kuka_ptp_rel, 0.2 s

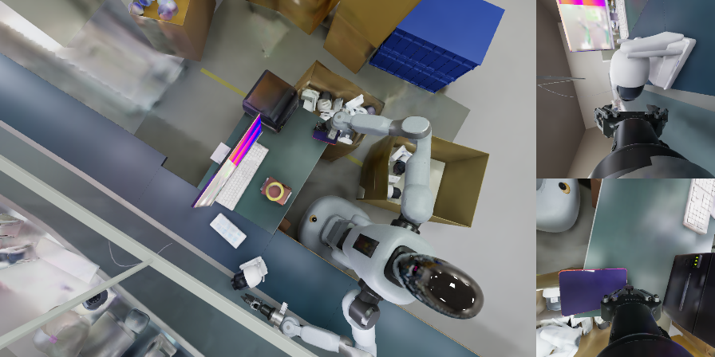R joints -3 24 -71 74 -5 4 -33, 500 -481 9, 34 8 -94, 91 21 35, 0. L joints 119 -58 -63 -95 59 -16 -14, 362 573 150, 97 7 -24, -25 15 -96, 101. Camera 526 38 1528, 4 -6 -100, -85 -52 0

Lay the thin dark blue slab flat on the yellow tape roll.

R: PTP_REL {A1 0.90, A2 -0.13, A3 0.42, A4 0.40, A5 0.08, A6 -0.10, A7 -1.34}
L: GRIP(101.8)
